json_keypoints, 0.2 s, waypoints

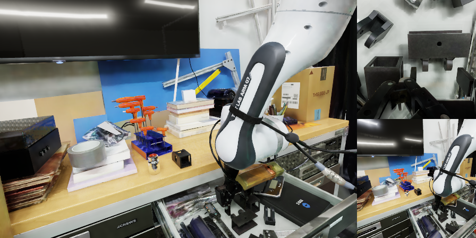R 490 54 229, 0 0 -100, -5 100 0, 56. Camera 98 374 652, 91 -34 -23, -36 -93 -7
{"arm": {"points": [489.9, 54.4, 348.6, 491.4, 16.3, 228.8, 487.7, 91.7, 228.5]}}

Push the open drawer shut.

{"arm": {"points": [453.9, 25.3, 398.8, 455.8, -11.9, 278.7, 452.6, 62.7, 278.8]}}
